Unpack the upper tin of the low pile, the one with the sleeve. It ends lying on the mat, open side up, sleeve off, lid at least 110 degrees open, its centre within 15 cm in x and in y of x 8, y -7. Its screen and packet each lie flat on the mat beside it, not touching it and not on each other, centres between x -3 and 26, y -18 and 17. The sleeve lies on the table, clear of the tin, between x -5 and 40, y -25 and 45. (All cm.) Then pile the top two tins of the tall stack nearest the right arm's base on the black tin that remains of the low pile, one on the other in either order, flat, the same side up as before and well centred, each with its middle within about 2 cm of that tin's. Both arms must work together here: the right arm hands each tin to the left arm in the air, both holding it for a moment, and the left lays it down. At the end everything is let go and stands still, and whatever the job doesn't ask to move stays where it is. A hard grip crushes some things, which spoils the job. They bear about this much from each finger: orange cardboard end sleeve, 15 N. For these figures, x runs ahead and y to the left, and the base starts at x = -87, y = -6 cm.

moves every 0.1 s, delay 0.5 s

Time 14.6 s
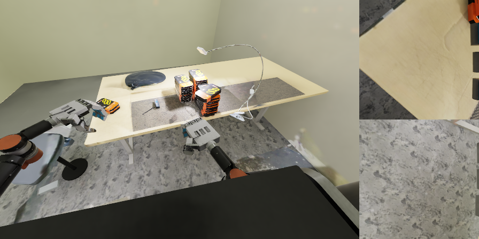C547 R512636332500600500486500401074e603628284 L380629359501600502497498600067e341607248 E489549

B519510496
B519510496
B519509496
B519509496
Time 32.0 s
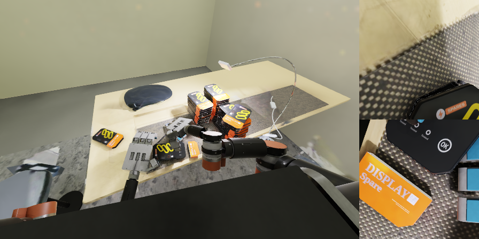C547 R497650342530590468508464407039e590609310 L459651328498597526458475587116e384630244 E489549

R505485470501493501500 L479489521494518508493
R506491469500494501500 L478491509495518509491
R506496468500495501500 L479492500495518509494
R504500475500496501500e499512488 L484494490496519507492
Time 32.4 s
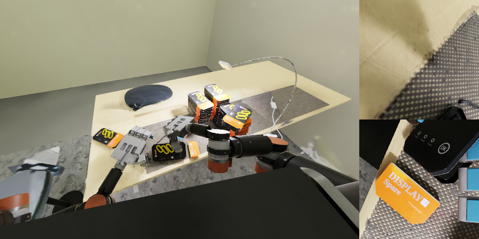C548 R498639333531590471515465408039e591608312 L453649334491598518486481597102e365623252 E489549

R503501483e498511488 L488495483498520506500
R501501497502501500505 L496498480499520504495
R499502510505504500505 L503499480500521503500
R499503525511509501516 L510502490501521502495
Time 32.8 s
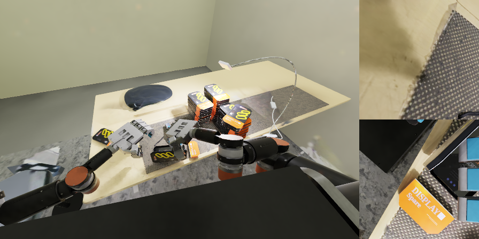C548 R500635320532591475524466409039e591609311 L445646338482598512516491598086e351610262 E489549

R499505535515512502514 L515502501501521501500
R500509534516513502519 L517502504500520501500
R500511531516513502514 L517501506500519502500
R500518518516513502512 L513500505500514501495
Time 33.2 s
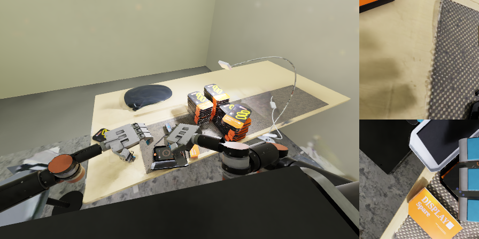C548 R500635318532592478523470407043e591612308 L443645330480597517547494588079e345603264 E489549

R500524507516513501507 L508499503500509500500
R500520500511509500506 L504499501500504500500
R500513498507506500500 L502498501
R500506499503503500500
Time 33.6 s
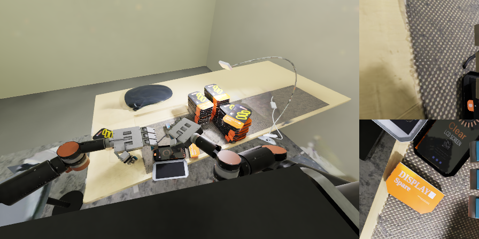C547 R500638333526596495504494400067e590615304 L450647330484596523572496569074e351604269 E489549

hold
hold
hold
L500506498500499500500
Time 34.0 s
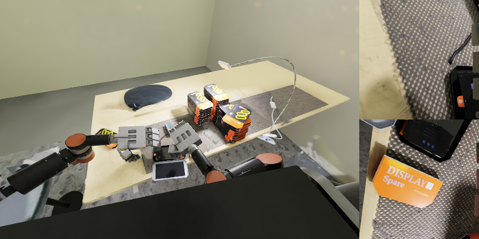C547 R501646335525596509489512401075e587619299 L452647331485596524577496564068e356603273 E489549

L499512496500498500500
L499516495
L499517495500498500500
L500511497
L500505499
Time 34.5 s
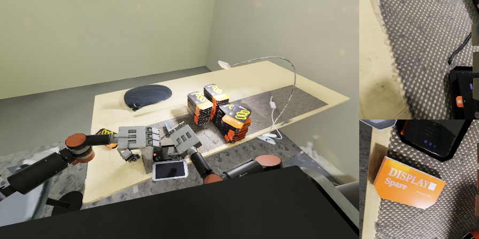C547 R501646335525596509489512401075e586619298 L452648331485596524576496564068e356604272 E489549

hold
hold
hold
hold
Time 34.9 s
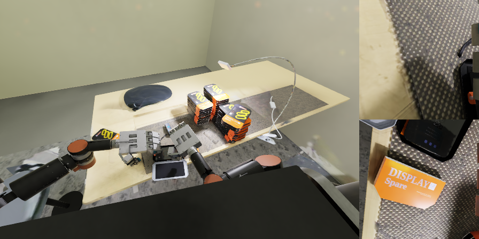C547 R500646335525596509489512401075e586619298 L451654329485596524575496566068e356607269 E489549

R505504500500499500507
R510508501500498500507 L500501499
R513513501500498500511
R513516501500498500509
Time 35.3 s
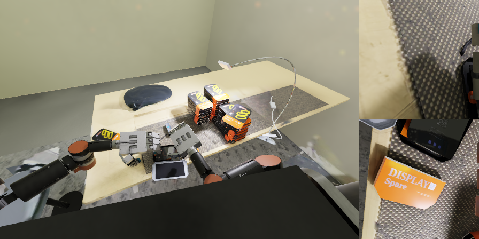C547 R501646335525596509489512401075e587620298 L451654329485596524575496566068e356607269 E489549

R508516501500499500505
R503514500
R501508500500500499492
R501503500500500499492
R500501500500500500484
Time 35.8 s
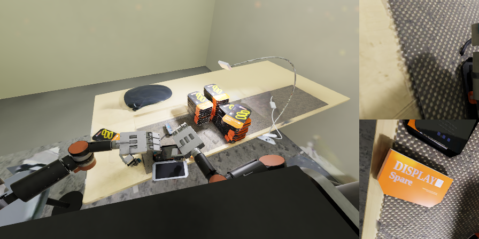C547 R505651335524597510492512401087e592621298 L452654329485596524575495566068e356607269 E489549

R500501500500500500484
R500501500500500500489
R500500500500500500492
hold
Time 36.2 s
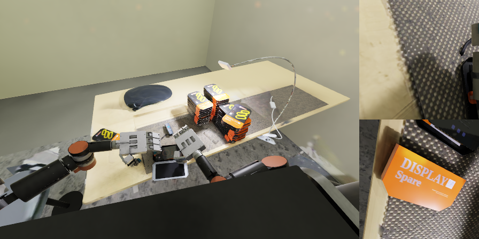C547 R506655335525596510492512401077e594622298 L452654329485596524575495566068e356607269 E489549

hold
hold
R500500500500500500505
L498494500
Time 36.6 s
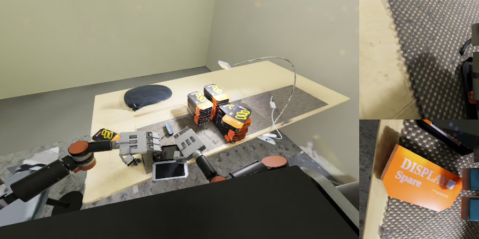C547 R506655335525596510492512401052e594622298 L452654329485596524575495566068e356607269 E489549

L497489500
R500493500 L494478500
R500487500 L491470499
R500484500 L492476500
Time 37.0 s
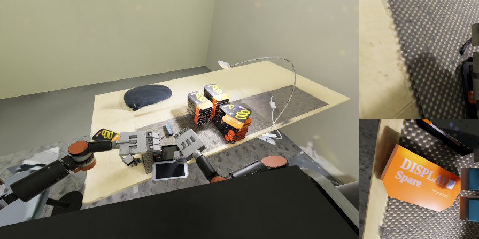C547 R506655335525596510492512401053e594622298 L452654329485596524575495566068e355607269 E489549

R500484500 L495484500
R499491500 L498492500
R499497500 L499498500
hold
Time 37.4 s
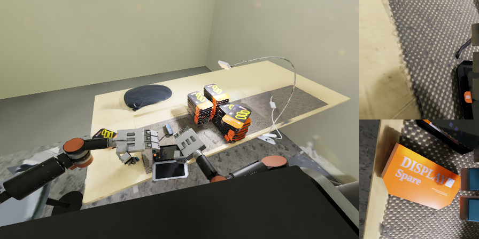C547 R506652335525596510492512401053e594622298 L449646328485596523575496566068e352603270 E489549

hold
R496499507500498500500
R493499514500497500500
R487498531501494499500
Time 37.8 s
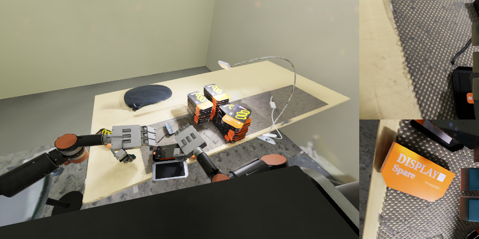C548 R506648335525596510492512401053e593620299 L448642328485596524575496566068e350600271 E489549

R480497545502490499500
R475496551502490499500
R471497551502489498500
R465497547502489498500
R462499545502489498500
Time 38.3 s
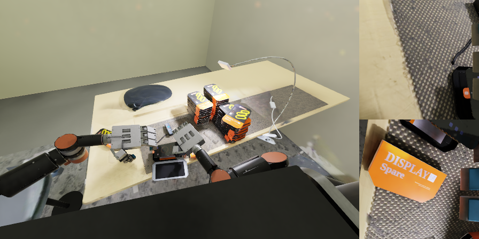C548 R502648341525596511498512401053e593617304 L448642328485596524575496566068e350600271 E489549

R457500540502488498500
R456501538502488497500e453476494
R472508525502493498500e461484490
R489515514502498498500
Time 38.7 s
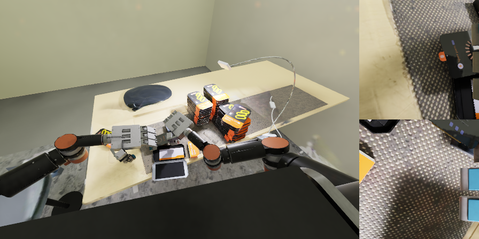C547 R489648363524596517515513402053e590607312 L448642328485596524575496566068e349600271 E489549

R496515506502499498500
R500513503502499498500
R500508501501499499520
R500501501501500499520
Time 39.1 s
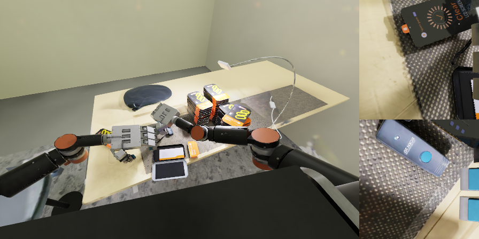C547 R473650377522595521530514406053e577598314 L447642328484596524575496566068e349600270 E489549

R500498500500500500524
R500499499500500501518
R501493500500500500508
R501487499
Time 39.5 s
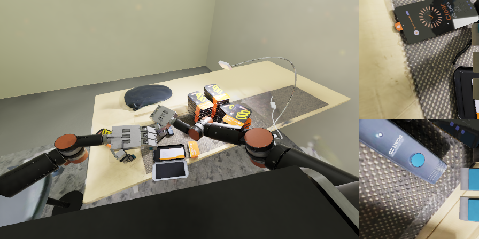C547 R472656379523595522532514406062e571596312 L448642328485596524575496566068e349600271 E489549

R511481492499503502500
R522479484499505504500
R538485473497510507500e549544492
R551492467497513507500e552546484
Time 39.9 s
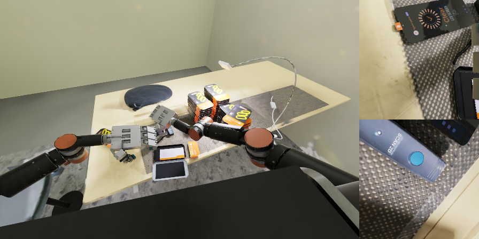C547 R472654378524594523532515406083e573597312 L448642328485596524575496566068e349600271 E489549

R547500460497513508500e541539479 L504502505501501500500
R537503458498512507500 L508505509
R524506453498511506495 L512507513502501501500
R515508447498511506495 L515509517503502502500
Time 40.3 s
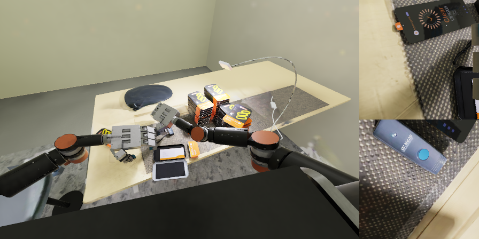C547 R480646373522595524525518405084e583605311 L448642328485596524575496566068e350600271 E489549

R507509448499509505500 L517510519503503501500
R502510452499507504500 L517510518503503501500
R501507466499505503496 L514507514
R500504479499503502500 L510505511501501500500
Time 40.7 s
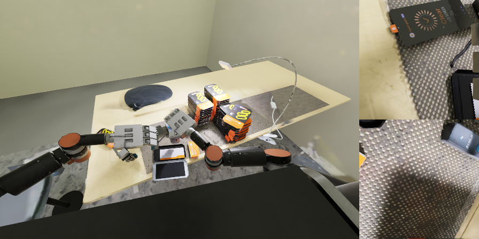C547 R496647355516597518504517402081e595620300 L451644332484595526576495565068e355601273 E489549

R500502491e497500498 L505502506
R499500497e498498503 L502500501
R500499500
hold
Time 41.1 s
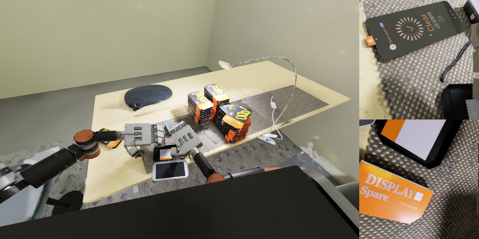C547 R498650336512598515492516402077e594627288 L458648339483594530578494562068e364602277 E489549

hold
hold
R500507500 L500507498
R500515499 L500515495
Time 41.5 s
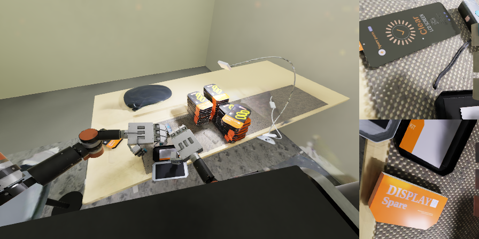C547 R498650334511598515490516402072e592628286 L459649340484594531578493562068e367603278 E489549

R500512499 L500513495
R500507500 L500509498
R500504500 L500505500
R501502500 L500503500
L500501497495499500500
R500501500 L501500494490498499500
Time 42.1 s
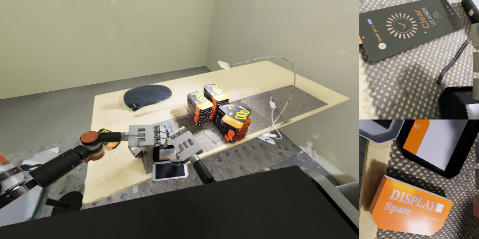C547 R498654333511598515490516402072e593628286 L459653339484594531578493562068e368604277 E489549

Re501498506 L501499495487498498500
Re501497506 L501498495484498498500
L501496497487498499500
L500493499490498499500
